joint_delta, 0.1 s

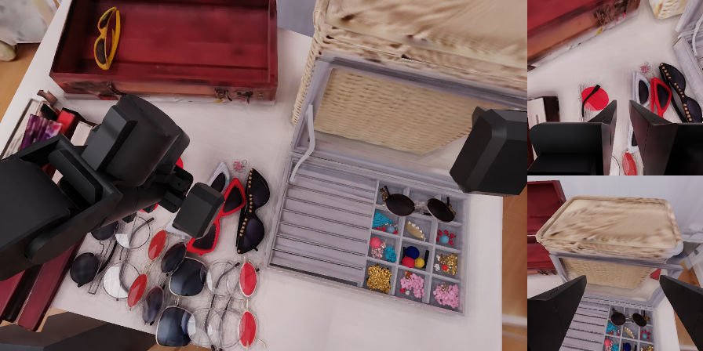R joints 0 70 75 -43 0 0, 357 -298 298, 79 1 -61, 1 -100 0, 86. L joints -38 97 66 -29 -6 -10, 333 60 91, 44 -22 -87, -45 -90 0, 14. Camera 201 -49 557, 29 -4 -96, 9 -99 7

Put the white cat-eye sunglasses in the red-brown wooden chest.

L474480437543525554522
